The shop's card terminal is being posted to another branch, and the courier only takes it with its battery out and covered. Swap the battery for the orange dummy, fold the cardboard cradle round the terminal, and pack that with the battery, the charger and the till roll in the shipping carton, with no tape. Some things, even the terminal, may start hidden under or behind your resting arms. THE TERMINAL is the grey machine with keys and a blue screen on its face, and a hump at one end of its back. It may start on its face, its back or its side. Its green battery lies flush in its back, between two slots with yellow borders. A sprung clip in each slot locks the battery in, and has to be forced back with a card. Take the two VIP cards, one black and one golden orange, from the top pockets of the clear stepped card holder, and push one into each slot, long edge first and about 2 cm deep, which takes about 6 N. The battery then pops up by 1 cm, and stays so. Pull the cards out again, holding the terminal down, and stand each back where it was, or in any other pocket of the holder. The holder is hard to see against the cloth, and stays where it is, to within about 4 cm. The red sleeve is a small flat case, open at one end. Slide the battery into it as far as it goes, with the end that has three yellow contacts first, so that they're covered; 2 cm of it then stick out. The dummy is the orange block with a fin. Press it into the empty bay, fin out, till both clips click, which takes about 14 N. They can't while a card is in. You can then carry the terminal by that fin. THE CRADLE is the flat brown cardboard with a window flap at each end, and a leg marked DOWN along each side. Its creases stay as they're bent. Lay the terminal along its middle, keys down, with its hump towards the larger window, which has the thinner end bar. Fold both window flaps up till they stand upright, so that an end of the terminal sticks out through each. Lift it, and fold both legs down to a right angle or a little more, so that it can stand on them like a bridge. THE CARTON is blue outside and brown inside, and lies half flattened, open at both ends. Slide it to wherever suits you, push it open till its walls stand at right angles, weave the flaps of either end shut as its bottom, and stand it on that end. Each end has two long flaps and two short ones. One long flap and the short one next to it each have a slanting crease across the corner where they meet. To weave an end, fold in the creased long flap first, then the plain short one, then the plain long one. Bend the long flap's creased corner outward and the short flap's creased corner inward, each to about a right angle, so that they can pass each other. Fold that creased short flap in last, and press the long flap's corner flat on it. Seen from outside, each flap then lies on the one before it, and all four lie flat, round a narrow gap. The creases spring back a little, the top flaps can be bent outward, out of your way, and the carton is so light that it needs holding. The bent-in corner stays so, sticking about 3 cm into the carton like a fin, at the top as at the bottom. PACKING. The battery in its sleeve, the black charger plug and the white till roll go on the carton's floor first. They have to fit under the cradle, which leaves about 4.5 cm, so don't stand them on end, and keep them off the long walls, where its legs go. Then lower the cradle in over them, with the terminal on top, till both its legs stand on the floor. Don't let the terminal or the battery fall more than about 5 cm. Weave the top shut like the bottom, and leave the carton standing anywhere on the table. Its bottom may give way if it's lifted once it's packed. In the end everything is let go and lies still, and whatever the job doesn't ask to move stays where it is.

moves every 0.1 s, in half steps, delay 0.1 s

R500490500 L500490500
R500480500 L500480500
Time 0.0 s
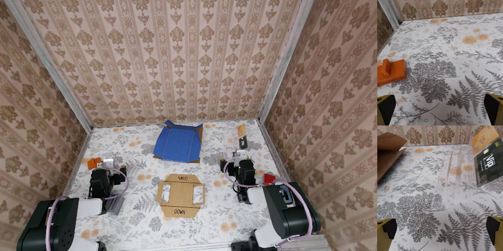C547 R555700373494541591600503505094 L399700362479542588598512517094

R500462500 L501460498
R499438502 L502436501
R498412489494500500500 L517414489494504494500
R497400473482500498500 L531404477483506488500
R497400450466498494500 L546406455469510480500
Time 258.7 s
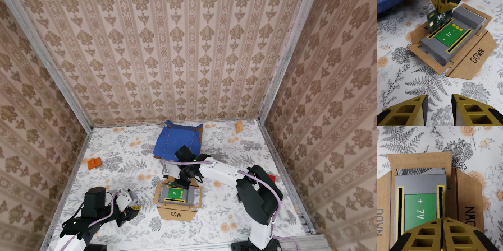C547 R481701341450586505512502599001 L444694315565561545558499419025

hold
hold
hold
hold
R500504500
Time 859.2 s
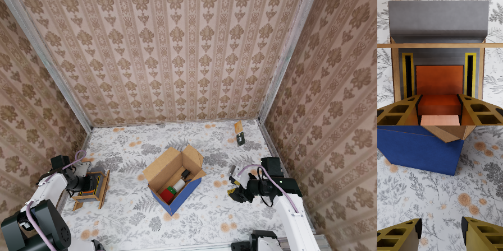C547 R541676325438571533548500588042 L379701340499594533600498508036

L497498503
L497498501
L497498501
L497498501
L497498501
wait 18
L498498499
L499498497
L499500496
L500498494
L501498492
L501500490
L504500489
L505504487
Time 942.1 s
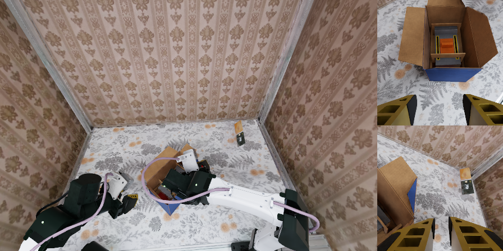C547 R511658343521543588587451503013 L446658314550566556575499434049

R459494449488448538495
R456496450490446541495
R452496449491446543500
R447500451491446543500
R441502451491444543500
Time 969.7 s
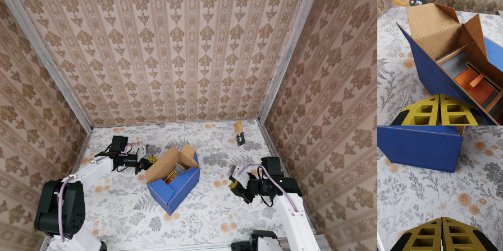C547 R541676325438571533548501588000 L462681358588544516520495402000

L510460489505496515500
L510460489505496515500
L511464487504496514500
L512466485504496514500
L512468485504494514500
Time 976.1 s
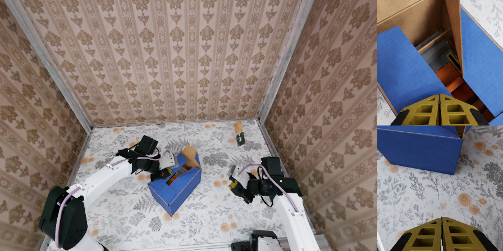C547 R541676325438571533548501588000 L477684346558580513521500402000

R509508569501482503500 L487468495
R502502590505476504500 L490460499
R492496599513472505500 L494454500
R492484571518478504500 L501456504506502494500
R483486571518476504500 L488448492510492489500
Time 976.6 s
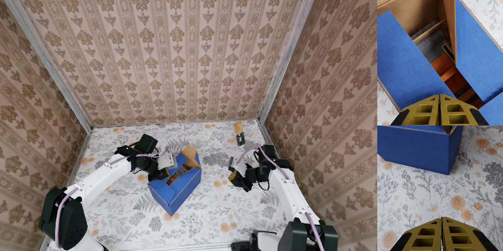C547 R542681338434572523539506592000 L474683343553584509522496403000

R474490573513474505500 L474442478514484486500
R465498587509470505500 L461432465515476482500
R471500564506476506500 L470434477517480483500
R466498560506476506500 L473440482517476481500
R459498562506474506500 L469452479515472482500
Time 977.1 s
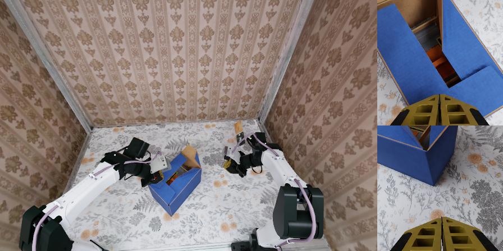C547 R539682351431570517527503596000 L469677337554583514530497405000

R448500575504470508500 L460454469515468482500
R459506549500478506500 L475448487519476481500
R456506541498478506500 L476442489522474480500
R450506539498476506500 L471448486519472481500
R436506556497470508500 L464450476519468481500
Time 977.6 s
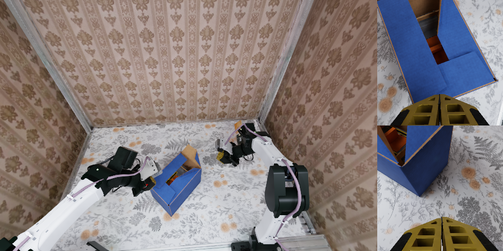C547 R532683365427568510512498599000 L462672328554581525546497411000

R452512534494478506500 L474450489519476481500
R449514524490478505500 L471452486519474481500
R442512520490478505500 L467458480514472484500
R432510531492476506500 L461460471514470484500
R443514518488480504500 L468458478514476484500
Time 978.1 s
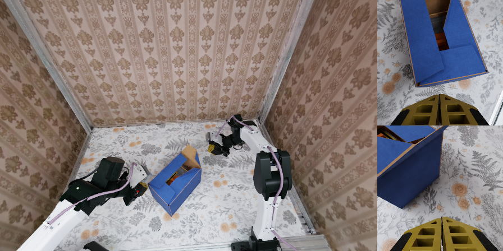C547 R521684377425567502498494600000 L455666322553576539560500420000

R452516504486482504500 L473466482512478485500
R460512499486486504500 L478476486508482488500
R461512497486486504500 L479480486510482491500
R462512495486488504500 L482478490510486489500
R467514492486490504500 L486476493512488489500
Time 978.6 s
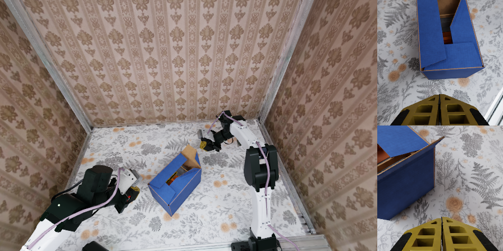C547 R513685381425566495489494599000 L449662317550573547569499428000

R472514490487492502500 L489478494512490489500
R474514489487492502500 L491478495512492491500
R474514489487494502500 L493478495512492491500
R474514489487494502500 L492478497512492491500
R477514488487494502500 L494476498512494489500
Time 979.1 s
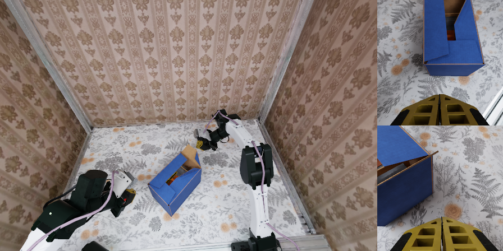C547 R508686382425565493485494599000 L447661315548572550574498432000

R481514489487496502500 L498476499512496489500
R488514487487496502500 L501478503513498492500
R490514486487498502500 L504480506513498492500
R492514487487498502500 L504480506513500492500
R492514487487498502500 L506478506513500492500
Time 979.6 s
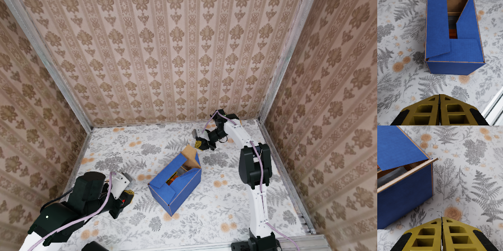C547 R507686382425565492484494598000 L445661314547572551575498434000

R492514487487498502500 L506478506513500492500
R492514487487498502500 L506478506514500490500
R492514487487498500500 L506478506514502490500
R492514487487498500500 L506478506514502490500
R491514488487498500500 L506478506514502490500
R492514487487498500500 L506478506513502492500
R492514487487498500500 L506478506513502492500
R492514487487498500500 L506478506513502492500
R492514487487498502500 L506476506514502490500
R491514488487498500500 L506476506514502490500
R491514488487498500500 L506478506513502492500
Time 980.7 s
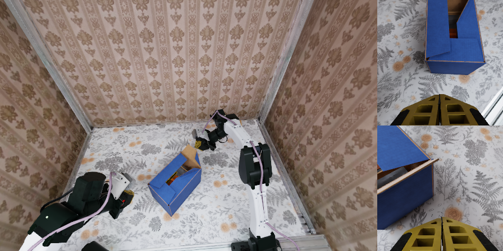C547 R507686382425565491484494599000 L445661314547572552576498435000

R493512491489498500500 L508480507513502492500
R494510492491498501500 L507482509512502491500
R494508492491498501500 L507482509512502491500
R494508492491498501500 L507482509512502491500
R494508492491498501500 L507482509512502491500
R494508494491498501500 L507482509512502491500
R494508494491498501500 L507482509512502491500
R496508492493498502500 L507482509512502491500
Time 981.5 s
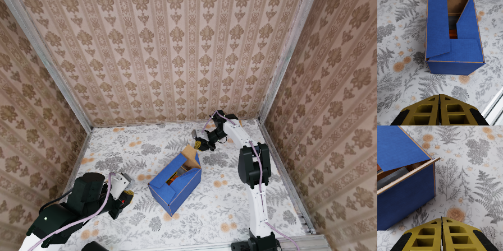C547 R506686382425565490483496599000 L445660313547571552576498435000

R496506492494498500500 L507482509512502491500
R496504492 L509482510511502493500
R496504492 L512482508511504493500
R496504494 L510486508508504494500
R496504494 L509488505506504496500
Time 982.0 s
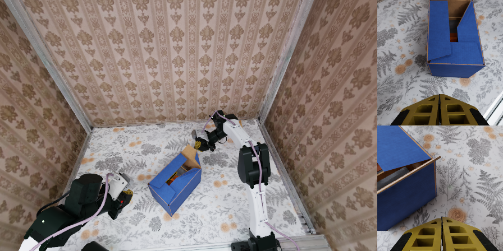C547 R506687381425565489483498599000 L445659314548569555576499435000

R496504494 L509492505506504496500
R496504494 L509492505505502498500
R496504494 L509492505505502498500
R498504495 L506490506505502498500
R497504497 L506490506505502498500
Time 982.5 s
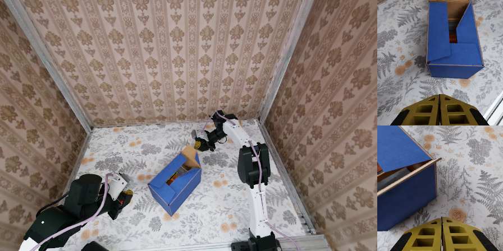C547 R506687381425565488483498599000 L445659314548568555576499435000

R499504497 L506490506505502498500
R499504497 L507490505505502498500
L506490506505502498500
L506490506505502498500
L506490506505502498500
L507490505505502498500
L507490505505502498500
L507492505
L504492506
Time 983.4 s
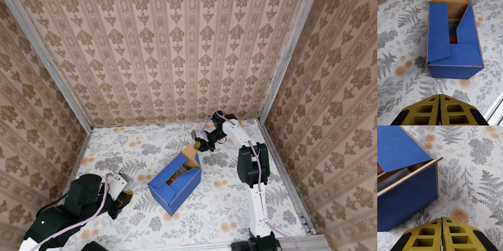C547 R506687381425565487483499598000 L445659314549568555576499435000

L504492506
L505494504
L505494504
R498490493500502500500 L505494504
R496482488500504500500 L505494504
R492472480 L503494503
R489460477501506496500 L503494503
R488442479506506494500 L503494503
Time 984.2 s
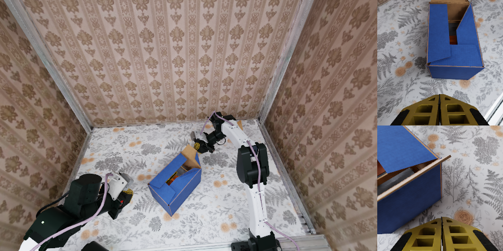C547 R505689379425565485482503598000 L445659314549568555576499435000

R488428481511506493500 L505494504
R492428482512506489500 L505494504
R496436482511506487500 L503494503
R495446479509506482500 L503494503
R493448478510508482500 L503496503
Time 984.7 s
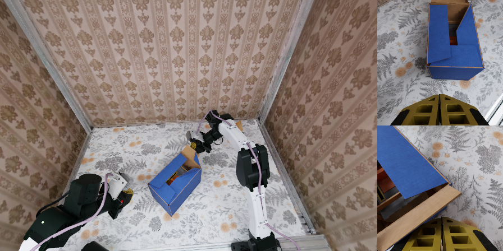C547 R500683375426566484482503598000 L445658314549567556576499435000

R490446475511508481500 L503496503
R489444473513508481500 L503496503
R489454473513508481500 L503496503
R490464473511508481500 L503496503
R490474473511508481500 L504496501
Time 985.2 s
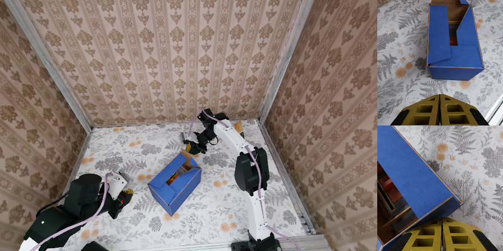C547 R495678370432572485481502598000 L445658314549567556576499435000

R490484473509510480500
R490492473510510478500
R488494479514510479500
R490498486516508478500
R493502491517508476500
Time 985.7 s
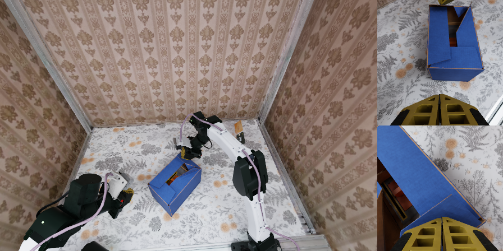C547 R490680363440578484481505598000 L446658314549566556575500434000

R495508496518510474500
R498514499518510473500
R501520503518510473500
R506524508518510474500
R510520514516510478500
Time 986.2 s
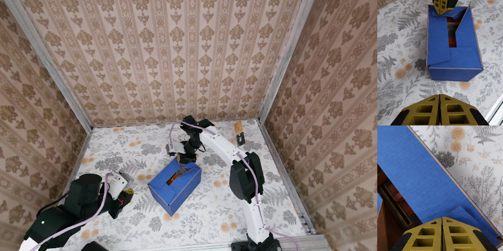C547 R486683359450585486480505598000 L446658314550566556575500434000

R513514517514510484500
R515512518513510488500
R515510518512510489500
R517490519512508489500
R519472517512508489500
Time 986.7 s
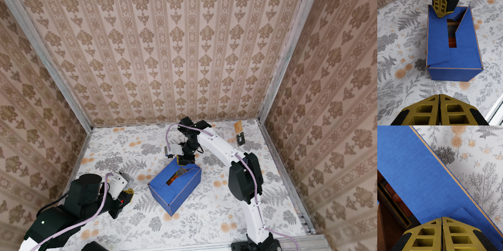C547 R486684358454588488481504598000 L446658314550566556575500434000

R524452517512508491500
R525440513512508491500
R542428489510522495500
R560418468509534499500
R573414456510548501500
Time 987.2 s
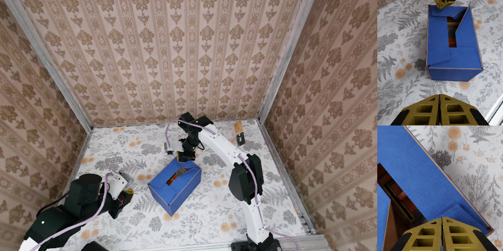C547 R487677357455589490484503599000 L446658314550566556575499434000

R570402459518554509500
R558416474523558512500
R548440490522562514500
R539462503521564514500
R535470510522566514500
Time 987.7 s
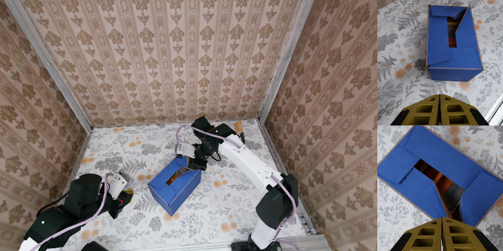C547 R498665344451587500506503600000 L446658314550566556575499434000

R529472514524566515500
R525470513527564518500
R521476518527564518500
R521482524529566521500
R516490531529568521500
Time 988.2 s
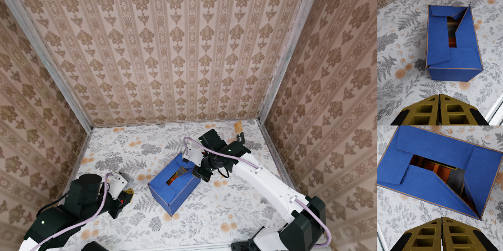C547 R503666337450585517537503593000 L446658314550566556575499434000

R515496535529568521500
R511502542530570523500
R507508547532570524500
R506492549532558522500
R503484556532550522500
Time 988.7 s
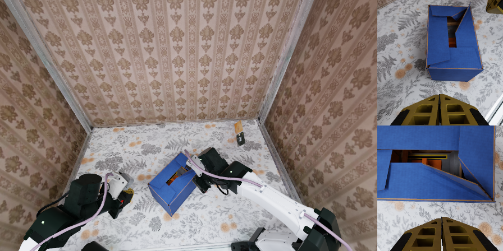C547 R505676334456583535564502577000 L446658314550566556575499434000

R501476558532544522500
R500480553531540521500
R500480547529536519500
R503476546529532519500
R501474545528528516500
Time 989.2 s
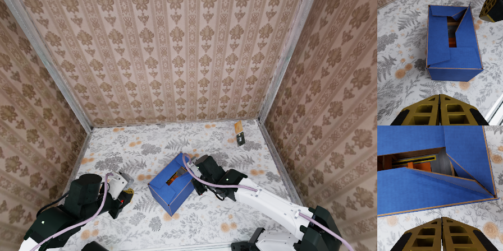C547 R504681336459580544575502566000 L446658314550566556575499434000

R502476543526526516500
R500476542525524513500
R502480541525524513500
R503480539524522511500
R504480537522520510500
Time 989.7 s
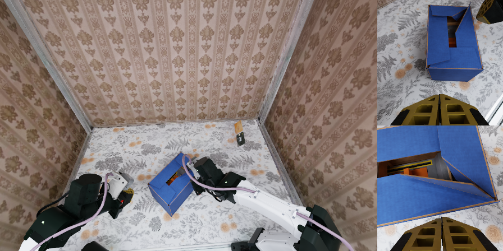C547 R504683337459577549578502562000 L446658314550566556575499434000

R504476537520518509500
R506476536520518509500
R507476534521518507500
R507474534520518509500
R507474534520518509500
R507476534521516507500
R507476534521516507500
R507476534521516507500
R507476534521516507500
R507476534521516507500
R508476532521516507500
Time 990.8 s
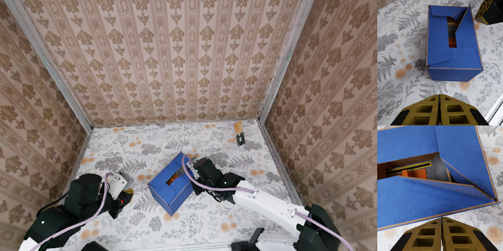C547 R503683338459577550579502561000 L446658314550566556575499434000

R506476530518516509500
R503474527516512508500
R502472524516510508500
R503474522514510507500
R503474520514510507500
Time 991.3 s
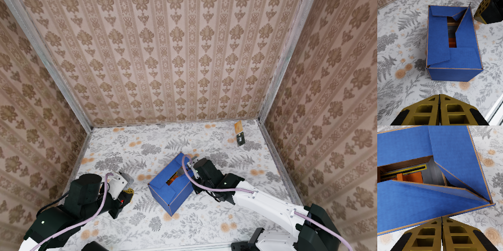C547 R504683339460575553581501559000 L446658314550566556575499434000

R503474520514510507500
R502476520514508507500
R502476520513508507500
R502476518513508507500
R502474518513508507500
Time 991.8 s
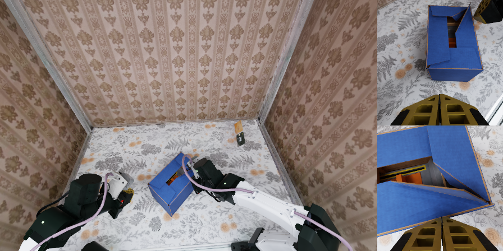C547 R504683340461575553581501559000 L446658314550566556575499434000

R502474518513508507500
R502474518513508507500
R502476518513508507500
R502474518513508507500
R502476518513508507500
R501478515511506506500
R502478513511506506500
R502478513511506506500
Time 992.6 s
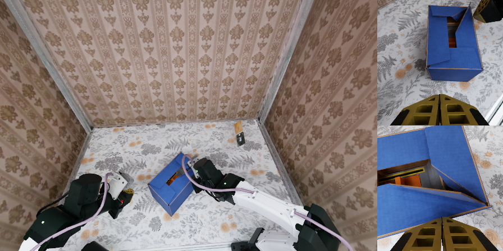C547 R504683340461574555582500558000 L446658314550566556575499434000

R502478513511506506500
R502480513511506506500
R502480513511506506500
R502480513511506506500
R502480511509506505500
R502482511509506505500
R502480511509504505500
R502480511509504505500
R502480511509504505500
R502480511509504505500
R502482511509504505500
R503482510509504505500
R502484507507504505500
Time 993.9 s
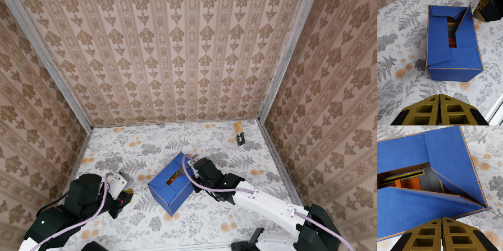C547 R504682341460573556582501557000 L446658314550566556575499434000

R502488507506504502500
R502490507506504502500
R502490507506504502500
R502492505504504501500
R502492505
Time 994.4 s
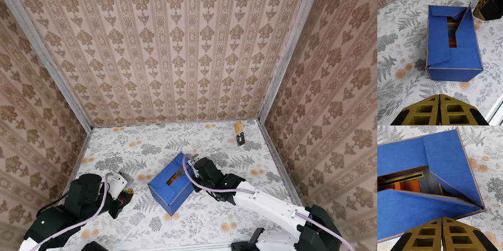C547 R504681341461572557582500557000 L446658314550566556575499434000

R502492505
R498490512
R495488520503502503500
R492484527
R488482534502500501500
R482478538498498499500
R478476537496498499500
R480482531493496495500
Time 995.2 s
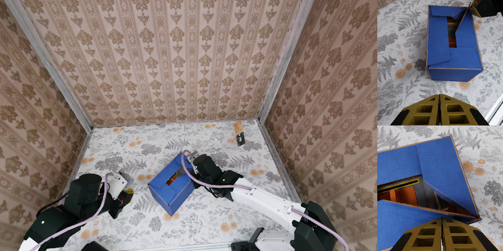C547 R504681345462572558584500555000 L446658314550566556575499434000

R485494524488494492500
R488504523484494490500
R490510522484494490500
R491516518484494490500
R490518516484494490500
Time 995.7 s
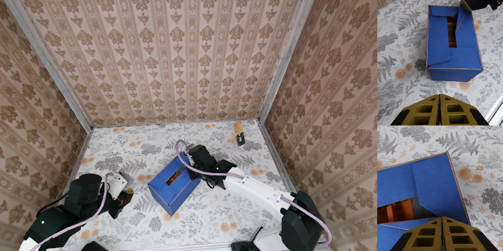C547 R500678352465575556584499554000 L446658314550566556575499434000

R491522514484494490500
R491522514484494492500
R495518509487494493500
R495518507487494493500
R496518505486494493500
